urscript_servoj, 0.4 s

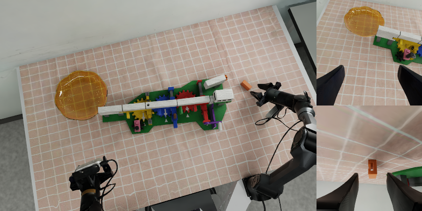R joints -39 116 -64 65 44 63, 401 -451 50, 62 32 -71, -46 89 0, 45. L joints 19 50 -46 -21 47 19, 256 313 251, 71 -3 -71, 6 -99 11, 89. Camera 167 97 1180, 25 -7 -97, -27 -96 0
servoj([-0.6773, 2.0278, -1.1171, 1.1287, 0.7739, 1.0981]) # right
rq_move(143) # right
servoj([0.3232, 0.8654, -0.8034, -0.3745, 0.8213, 0.3368]) # left
rq_move(31) # left

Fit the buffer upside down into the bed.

servoj([-0.6206, 2.0987, -1.1467, 1.1916, 0.7289, 1.0605]) # right
rq_move(146) # right
rq_move(29) # left
